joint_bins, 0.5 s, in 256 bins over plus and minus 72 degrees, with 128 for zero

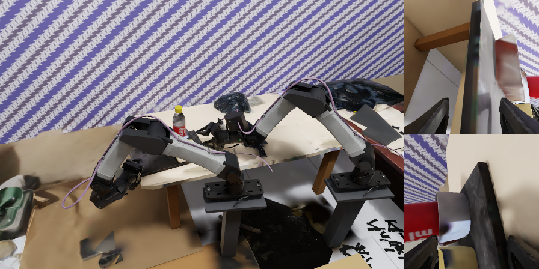R joints 63 139 77 41 3 83, 288 313 37, 47 81 -36, -6 -38 -92, 62. L joints 87 150 96 -75 69 59, 175 577 4, 92 -27 -27, 17 -36 92, 46. Camera -645 403 782, 79 -8 -61, -10 -100 0

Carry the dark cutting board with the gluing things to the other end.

127 128 128 128 127 128 176 128 128 128 128 128 128 130
